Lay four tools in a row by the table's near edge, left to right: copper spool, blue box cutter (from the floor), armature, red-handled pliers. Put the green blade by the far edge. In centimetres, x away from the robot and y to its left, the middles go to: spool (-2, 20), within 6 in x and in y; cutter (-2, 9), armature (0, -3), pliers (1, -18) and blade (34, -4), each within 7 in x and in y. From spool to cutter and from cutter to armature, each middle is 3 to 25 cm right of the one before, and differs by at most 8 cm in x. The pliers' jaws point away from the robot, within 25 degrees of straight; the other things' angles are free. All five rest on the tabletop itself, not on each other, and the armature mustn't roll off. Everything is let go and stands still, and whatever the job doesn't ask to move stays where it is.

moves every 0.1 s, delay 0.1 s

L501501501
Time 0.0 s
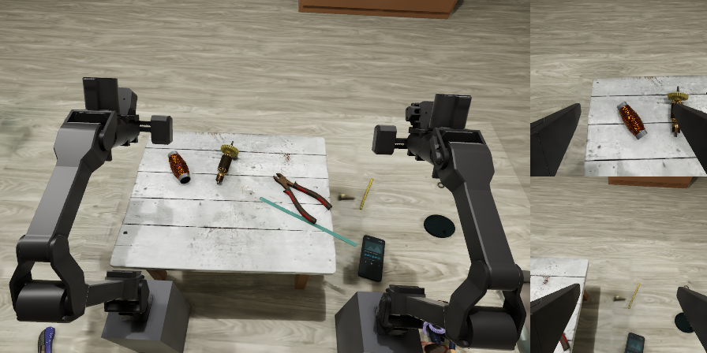C555 R586643384505562578600498495086 L430646392503564577600501495087

L504503506497501500500
L510506512493502499500
L515509517490503499500
L520515521488504499500
L525520524486505499500
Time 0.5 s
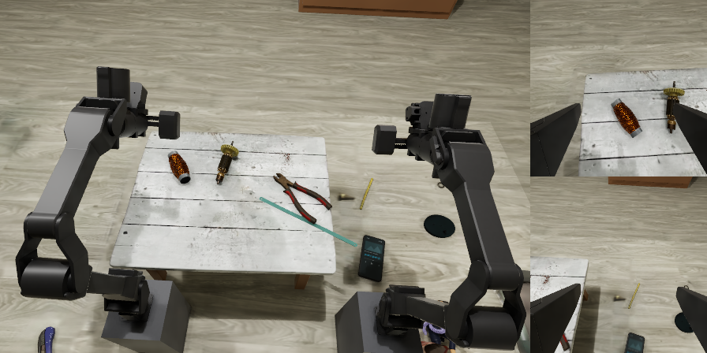C555 R586643384505562578600498495086 L436650398507573568600500490087

L529525526484505500500
L533530525482505500500
L536535523481505501500
L537539520481505502500
L538542516482505503500
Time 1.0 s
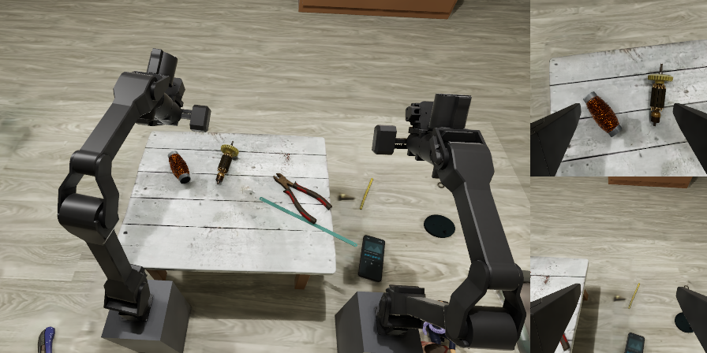C555 R586643384505562578600498495086 L453666409510591541598497481087

L537543512483505503500
L534544508483505504500
L532541503485504504500
L528537500487504504500
L522531499490503504500
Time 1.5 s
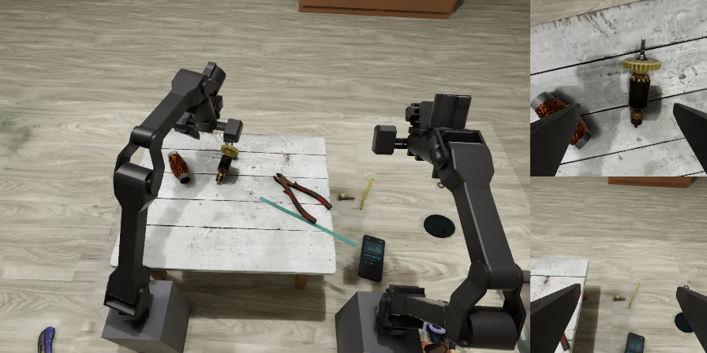C555 R586643384505562578600498495086 L470688412505599514597499475087

L516523498492502503500
L509514498495501502500
L503505500
hold
hold
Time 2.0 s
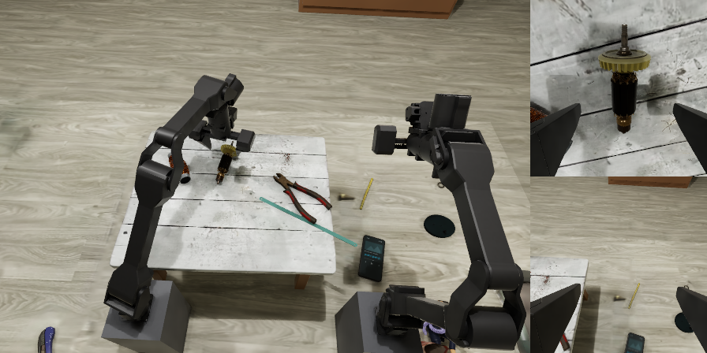C555 R586643384505562578600498495086 L474694411502600506596500472087

hold
hold
L500505499499500500474
L500511498498499500474
L499515497496499501487
L499514497496500501508
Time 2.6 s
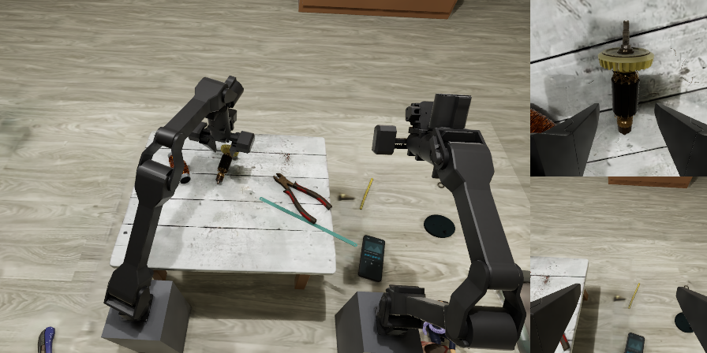C555 R586643384505562578600498495086 L474698410501600504596500473063

L500513498497500501500
L499514498497499501500
L500515499
L500514499
L500508499
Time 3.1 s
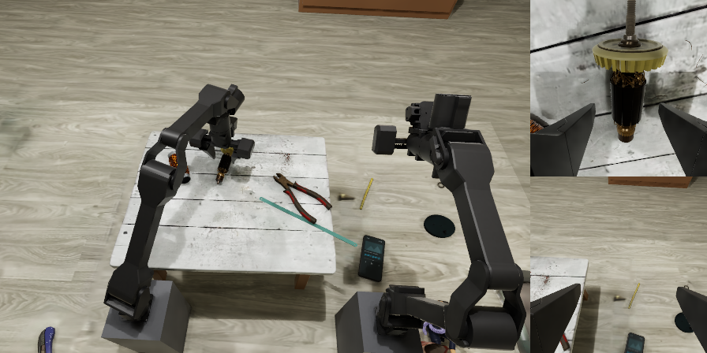C555 R586643384505562578600498495086 L473705409499600499596501474059

L499507500
L500509500
L500510500
L500508500
L500508500
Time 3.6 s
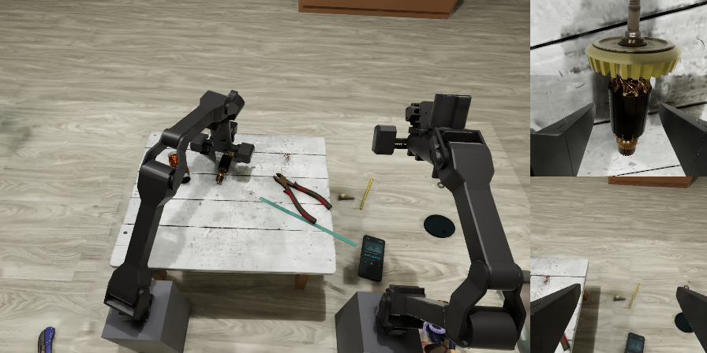C555 R586643384505562578600498495086 L473709409499600499596501474059

L500505500
L500504499
L500503500
L499502500500500500460
L500500501500500500460
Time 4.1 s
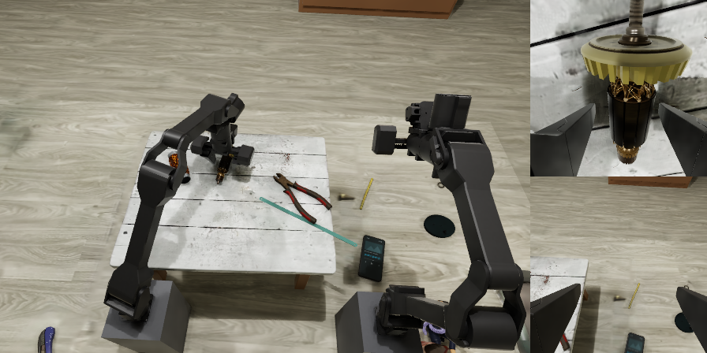C555 R586643384505562578600498495086 L473711409499600500596501474045

L500501500500500500460
L500500500500500500470
L500500500500500500470
L500500500500500500470
L499496500
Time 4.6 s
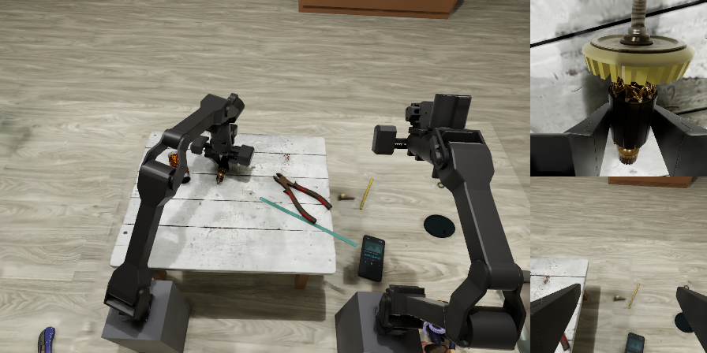C555 R586643384505562578600498495086 L473711409499600499596501474031

L500492500
L500489500
L500488500
L500488501
L500488500
L500492500
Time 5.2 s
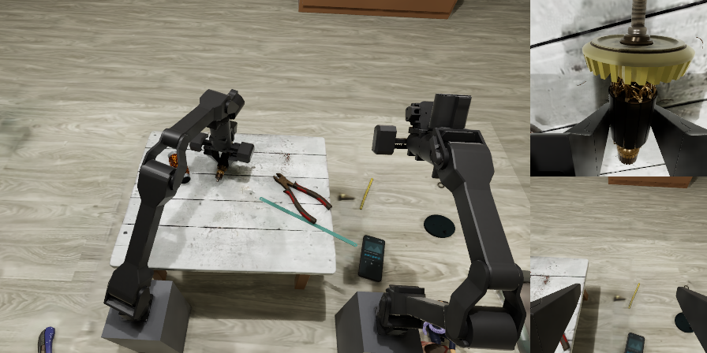C555 R586643384505562578600498495086 L473706408499600499596501474031

L501496501
L501497501
L500497501
hold
hold
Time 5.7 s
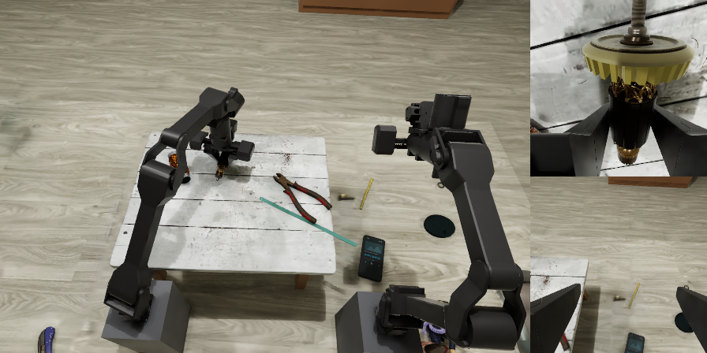C555 R586643384505562578600498495086 L473705409499600499596501474031

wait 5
L501500498
L503499493
L506497487500498500490
L510497481500497500490
L511496474499496499490
